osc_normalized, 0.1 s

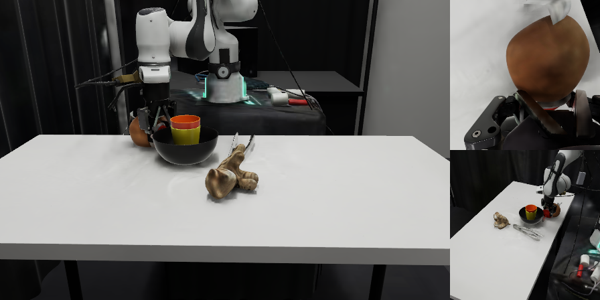R 391 -165 31, 0 0 -100, -87 49 0, 63. Camera 1425 80 373, -94 -5 -34, -5 100 -1

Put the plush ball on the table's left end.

[-0.021, 0.023, 0.062, -0.001, -0.007, 0.003, 0.46]
